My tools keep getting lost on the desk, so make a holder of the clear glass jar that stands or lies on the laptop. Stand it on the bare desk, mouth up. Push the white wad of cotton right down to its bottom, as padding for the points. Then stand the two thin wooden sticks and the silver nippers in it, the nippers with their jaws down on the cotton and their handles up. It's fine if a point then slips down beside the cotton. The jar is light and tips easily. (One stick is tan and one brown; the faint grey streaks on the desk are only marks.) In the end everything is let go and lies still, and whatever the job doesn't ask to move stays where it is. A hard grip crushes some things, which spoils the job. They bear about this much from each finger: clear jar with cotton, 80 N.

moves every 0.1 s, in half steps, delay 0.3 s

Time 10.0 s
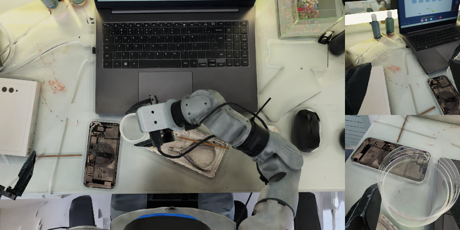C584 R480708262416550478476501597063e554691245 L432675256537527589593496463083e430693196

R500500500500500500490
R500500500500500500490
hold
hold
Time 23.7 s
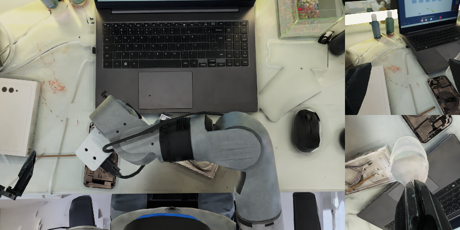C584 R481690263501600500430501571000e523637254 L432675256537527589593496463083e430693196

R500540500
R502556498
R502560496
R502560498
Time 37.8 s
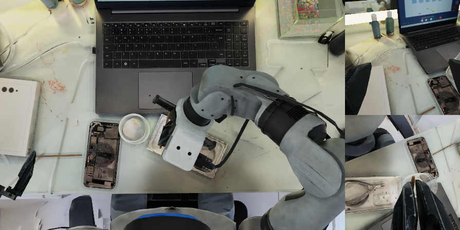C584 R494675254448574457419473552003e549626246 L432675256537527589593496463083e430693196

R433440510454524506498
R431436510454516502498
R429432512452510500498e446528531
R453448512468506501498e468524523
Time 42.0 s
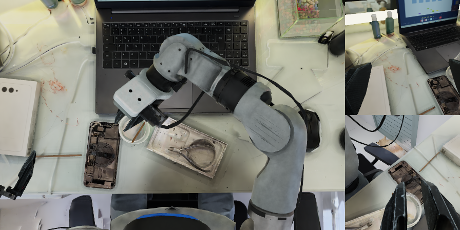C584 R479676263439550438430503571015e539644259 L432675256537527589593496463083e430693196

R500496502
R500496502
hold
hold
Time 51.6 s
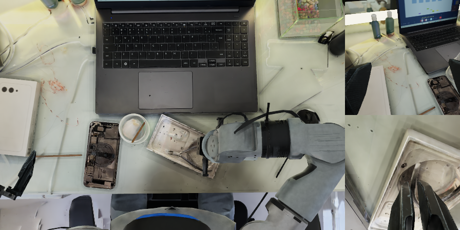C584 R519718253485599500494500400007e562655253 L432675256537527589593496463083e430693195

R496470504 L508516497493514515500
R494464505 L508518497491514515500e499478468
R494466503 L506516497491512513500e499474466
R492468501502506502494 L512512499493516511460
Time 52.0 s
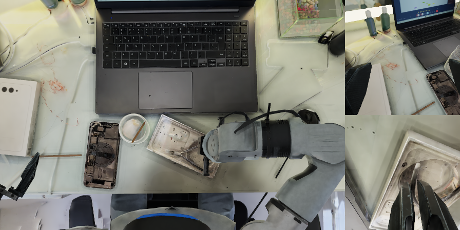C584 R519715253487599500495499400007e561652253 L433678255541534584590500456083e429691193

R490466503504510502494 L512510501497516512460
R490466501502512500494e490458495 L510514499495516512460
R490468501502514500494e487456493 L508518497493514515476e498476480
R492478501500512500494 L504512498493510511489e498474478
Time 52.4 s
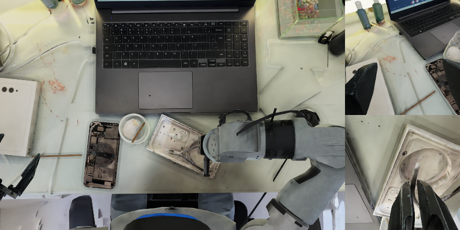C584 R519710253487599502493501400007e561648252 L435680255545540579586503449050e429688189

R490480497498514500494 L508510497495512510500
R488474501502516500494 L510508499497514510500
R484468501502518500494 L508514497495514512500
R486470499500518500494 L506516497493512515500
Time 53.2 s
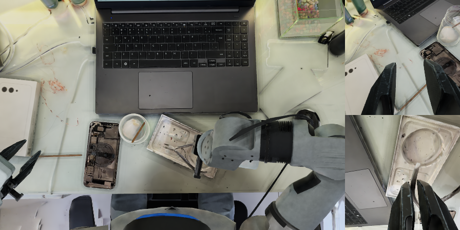C584 R516700253491599506477504403006e556636250 L437686254550554568576510436027e428682186

R482478502498524502494 L504510498495512512500
R480480502494528503494 L504512498493512513500e494474497
R478478504494532505494 L504514498493512513500e493470495
R476478504494532505494 L504512498495510512500
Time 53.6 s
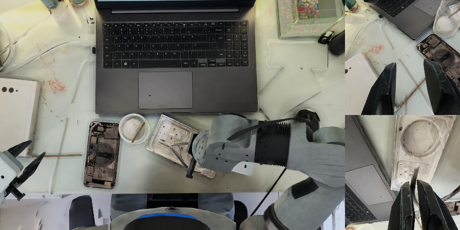C584 R514696254492599508466504406006e554631248 L439688254551560562570512430027e427678185

R476476504490534505494 L506510499497512512500
R474476504489536507494 L506512497495512512500
R476478506489532507494 L504512498495510512500
R476480504487532507494 L504512498495512512500
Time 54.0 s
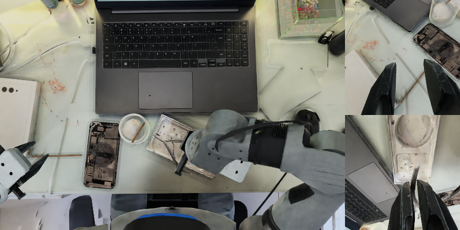C584 R511692253492600505450500413006e551628246 L440691253551566555565513425027e426674185

R474478504485534507494 L506512497493514513500e494472503
R478480504487528507494 L504510498495510510500e496472500
R478480506483530510494e494502505 L504508498497508510500
R476478506479534510494e495504507 L506506501499510510500
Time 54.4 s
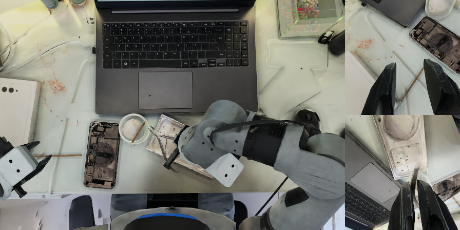C584 R507688254490599499435492424006e549626245 L441694252550572548557513419027e425672186

R480484504485526507494 L504506500499508508500
R478484502483526508494 L502508500497510510500
R476482504479530508494 L502510498495510512500
R472476504471536511494 L504512498493512515500
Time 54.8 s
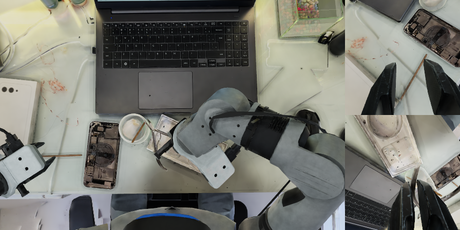C584 R504685254484598490424482438006e547625246 L442696252549576542552513416027e424668187

R474476504469536511494 L504514498495512512500
R474476504467534511494 L504514498495512512500e495476508
R472478504467534509494 L504512498495512512500e495474510
R474480504465534509494 L506510499495512512500
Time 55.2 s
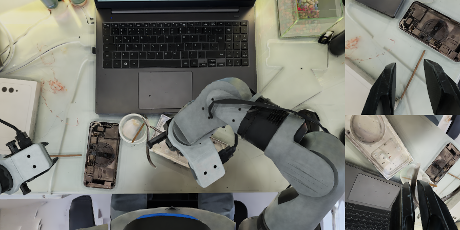C584 R501683254478595479415471456006e545625247 L443698252546581536545513412027e423666189

R474480504465532509494e495518516 L504506504499512514500
R476482506463532509494e500522518 L504510502497512514500
R474480504463532509494 L502512500495512514500
R474480506464530507494 L502512500495512512500
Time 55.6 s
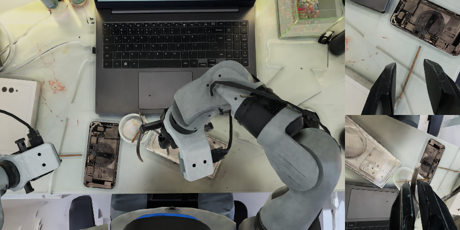C584 R497680253468587462410460483006e543627249 L444702251542587527536512407027e422662192

R474482506462530505494 L502512500495510512500
R474484506462530503494 L502512500495510512500
R476482506462530503494 L504512500495512512500
R478484506462530503494 L502512500495512512500
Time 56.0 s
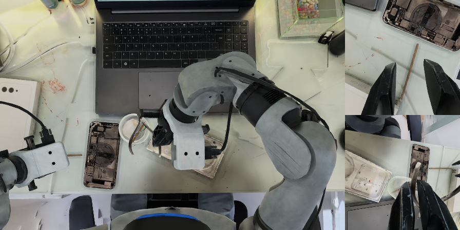C584 R493678253459576449410456508006e543631251 L445705250538591519527509404027e421660195

R478486504462526503494e511522511 L502512502495510512500
R484490503474518502494e509518509 L500508502499506510500
R484486503476516502494 L500506502499506508500
R484484503476516502494 L500506502499506508500
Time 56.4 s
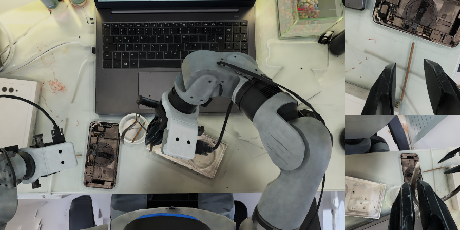C584 R491677253450564442413460530006e543634253 L446707250533593513520506402027e420658198

R486486501474516500494 L500506502499506508500
R486486501476516500494 L500506502499506508500
R486488501476514500494 L500506502499506508500
R486488501474514500494 L500506502499506510500
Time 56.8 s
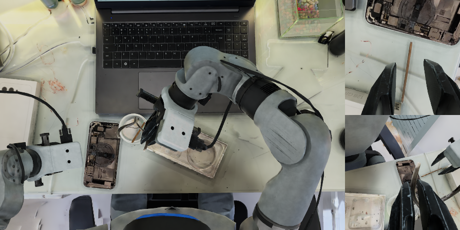C584 R489676254445555438417465543006e544636255 L447709249529595509515505401027e420657201

R488490501480510502494 L500504502501504506500
R488490499480510502494 L500504504501504506500
R488490501480512500494 L500504504499506506500
R486490501476514498494e514518505 L500504504499506508500
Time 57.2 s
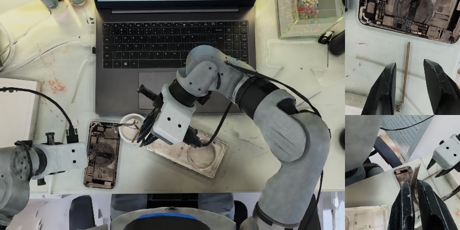C584 R487675254440547435420473554006e544638255 L448710249525597505511503401027e420656204

R488490501482510500494e516518505 L498502504501504506500
R490490501482508500494 L498504504501504506500
R488490499482508500494 L500504504499506508500
R488490499476512498494 L502506504499506508500
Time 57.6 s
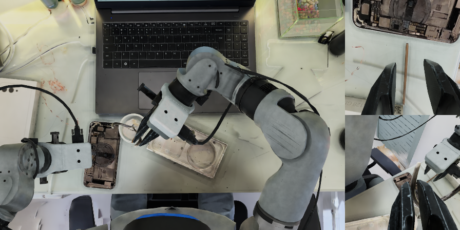C584 R486674254435538434425482564006e545640256 L448711249522597502507500400027e420655207

R490488499482510500494 L500504504501504506500
R492490501490506501494e510512501 L498500504
R496492502e510512501 L496498504
R498494502 L496496504
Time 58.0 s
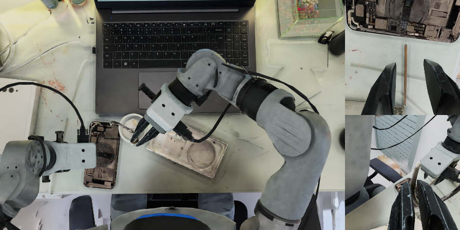C584 R484674253433532433428491569006e547642257 L449713248519598499503498400027e420654209

R496492500 L498496504
R498494502 L499496506
R498496502 L499496506
R498496502 L498496504
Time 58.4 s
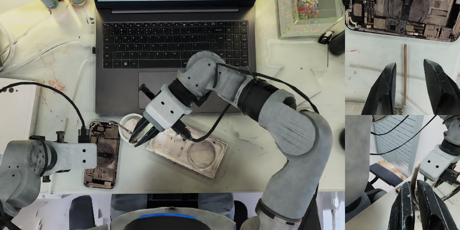C584 R484673253432529433429493570006e548643257 L449713248518598499503498400027e420654210

L498498504
hold
hold
hold
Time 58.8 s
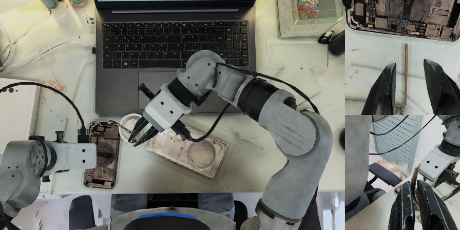C584 R484673254431530434429491570006e548643257 L448713249518598500503499400027e420654209

R495506507
R487512515
R491536513
R499554510
R505568506
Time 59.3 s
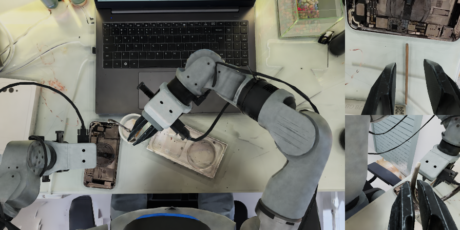C584 R483674255431531434429491570006e547645257 L448713249518598500503499400027e420654209

R505572506e501560510
R504564504e503556508
R504554504
R500538500
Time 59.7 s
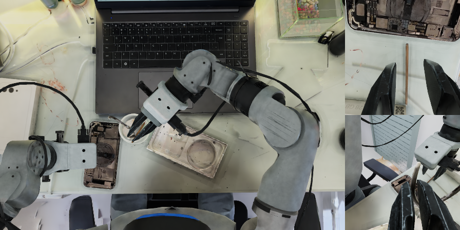C584 R483684256431529434429492570006e545652259 L448713249518598500503499400027e420654209

R502528500
R500514498502498502514
R500508496502498500512
R500504496500498500509
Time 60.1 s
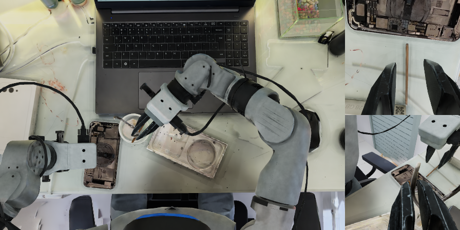C584 R483692257431530434429491570006e545658260 L448713249518598500503499400027e420654209

R501504494
R501504494
R501504494
R510488505
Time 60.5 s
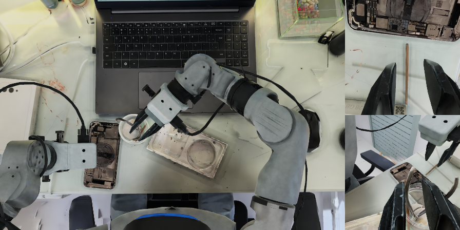C584 R483692258431531435429490570017e545659260 L448713249518598500503499400027e420654209

R519472514
R530452525498514500500
R535438531498530502500
R527450514496538502500
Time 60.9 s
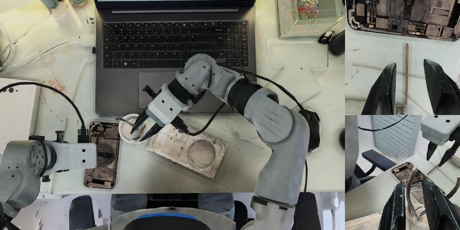C584 R485692258433531433428491569017e547657259 L448713249518598500503499400027e420654209

R516468497496540500500
R509484485496540500500
R510492481498540498500e562480454
R514492473496540498500e562484446
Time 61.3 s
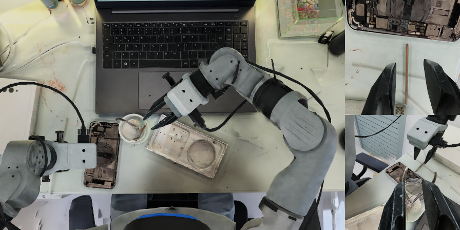C584 R491682263419531450445489583017e557651255 L448713249518598500503499400027e420654209

R515486471498538498500
R508490473498522498500
R506496473498504498500
R508496479498494498500
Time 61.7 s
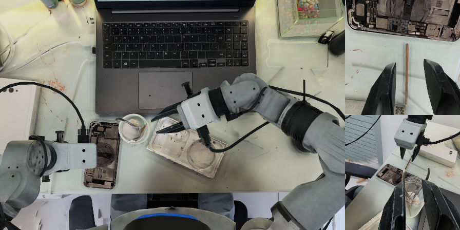C584 R494679261408531474470489595017e566646247 L448713249518598500503499400027e420654209

R512492481498492500500
R513494483498492498500
R511494485498492500500
R509494485498492500500
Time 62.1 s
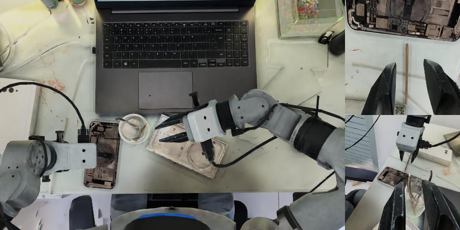C584 R495678257408531475471490595017e570644242 L448713249518598500503499400027e420654209

R509494485498494500500
R507492487498494500500
R505494492
R502498496
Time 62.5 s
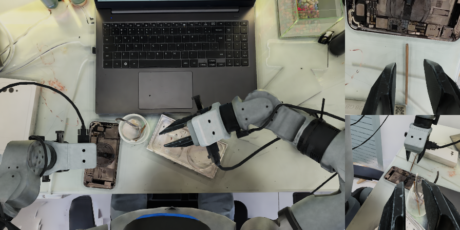C584 R497677255410532471467490594017e571644241 L448713249518598500503499400027e420654209

hold
hold
hold
L500504500
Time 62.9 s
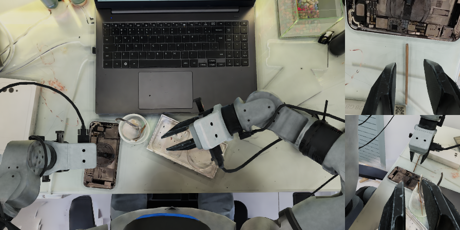C584 R498676254410532469464490593017e571643240 L448713249518598500503499400027e420654209

L502506500
L502510500
L500512500
L500512498
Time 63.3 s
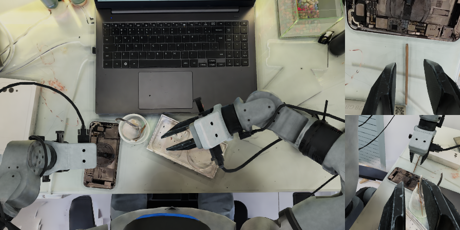C584 R498676254410531469465490593017e571643240 L449713249518598500502500400027e420654210

L500512498
L500508498
L500510498
L500510500
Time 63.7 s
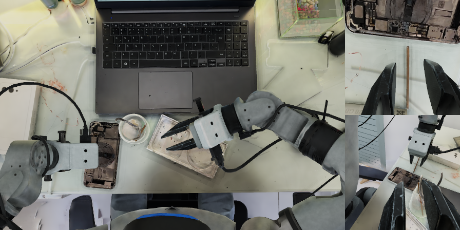C584 R498676254410531469465491593017e571643240 L449715249518598500502500400027e420654211

L500512498
L500512498
L500512498
L500512498
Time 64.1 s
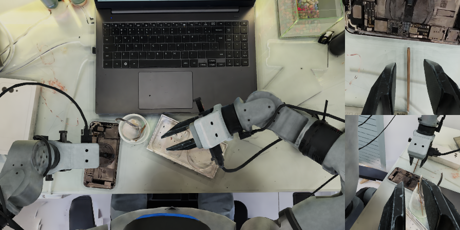C584 R498676254410531469465491593017e571643240 L449716249518598500501500400027e420654211

L500510498
L500510498
L500510498
L500512496
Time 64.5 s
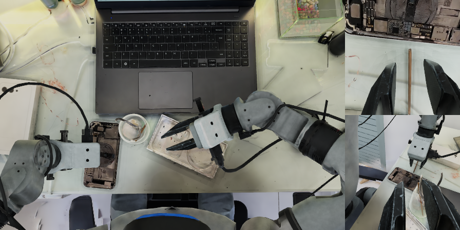C584 R498676254410531469465491593017e571643240 L449718249517598501501500400027e420654212

L500512496
L500512496
L500512498
L500512496
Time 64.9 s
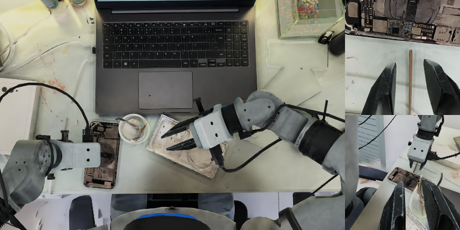C584 R498676254410531469465491593017e571643240 L449719250517598501501500400027e420653213

L500512496
L500512496
L502514496
L502514496
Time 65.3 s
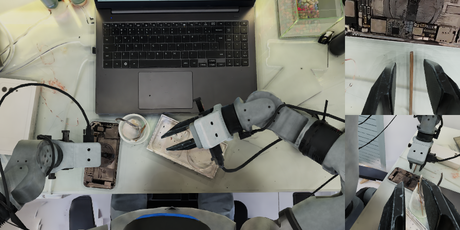C584 R498676254410531469465491593017e571643240 L449721250517599501501500400027e420653214

L500500500500500500500
L500500500
L500500496
hold
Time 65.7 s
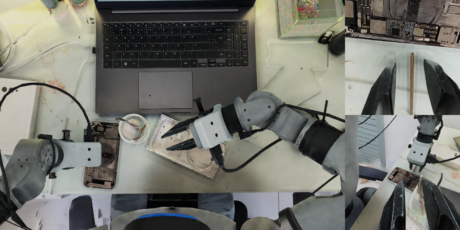C584 R498676254410531469465491593017e571643240 L449721250517598500501500400027e421653214

L498500498498498500473
L496502498498498500473
L498500500500498500486
hold
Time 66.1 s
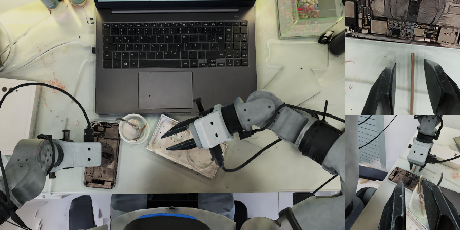C584 R498676254410531469465491593017e571643240 L449721250517598500501500400014e420653214

hold
hold
hold
hold
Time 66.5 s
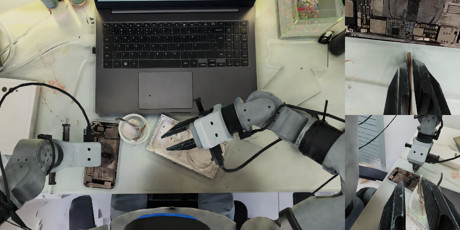C584 R498676254410531469465491593017e571643240 L449721250517599500501500400003e420653213

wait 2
L500478498
L500454500
L514414505501500490498
L525386510502500482498
L541374512503498470498
L551376512505496461498
L558386515504494455498
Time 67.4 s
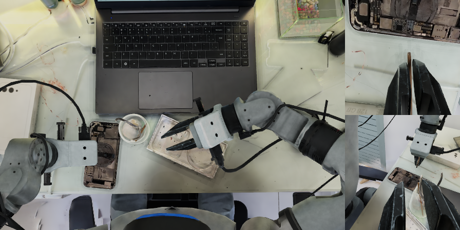C584 R498676254410531469465491593017e571643240 L450709251522598502504501400003e420654211

L560394517504492453498
L560406519504492451498
L560412519506492451498
L560418521506492451498
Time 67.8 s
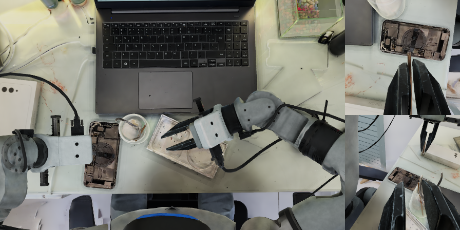C584 R498676254410531469465491593017e571643240 L459689253544590506507503400003e420654210

L562422521506492451498
L560430521506492449498
L560436521508494449498
L562442521508494449498
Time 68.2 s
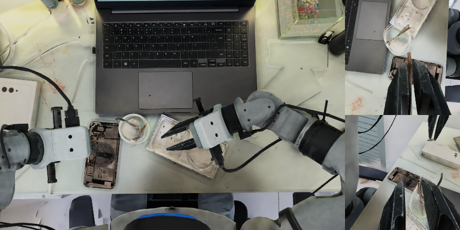C584 R498676254410531469465491593017e571643240 L471674257569572511514503401003e420653212

L562448521508494449498
L550462516504494459498
L537476509504498472498
L527482506502498480498
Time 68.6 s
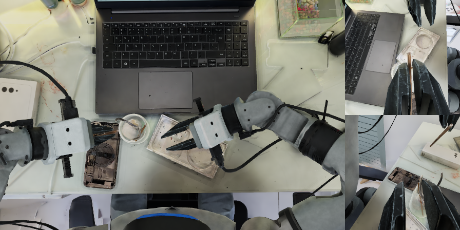C584 R498676254410531469465491593017e571643240 L480666260584551517519503402003e421652213

L523486506502500482498
L519486506503500484498
L516488505503500486498
L516488503503500488498
